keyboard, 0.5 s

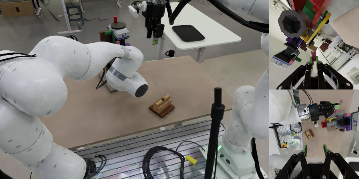R 81 428 834, -8 100 -5, -34 2 94, 67. L -137 561 895, -50 7 86, -64 64 -42, 18. Camera 834, 0 66 75, 100 0 0

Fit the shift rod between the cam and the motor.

L> d14 r15 w9 k8 e1 j14 x18
